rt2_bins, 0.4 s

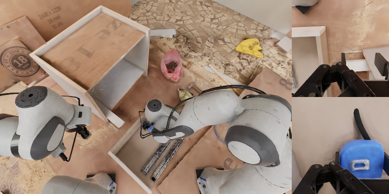R 348 16 23, 0 0 -100, -64 77 1, 69. L 251 341 336, 0 0 -100, 70 71 0, 53. Camera 87 81 984, 45 -4 -89, -5 -100 2

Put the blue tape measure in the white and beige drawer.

0 128 127 129 126 128 128 0 128 128 127 128 129 128 101
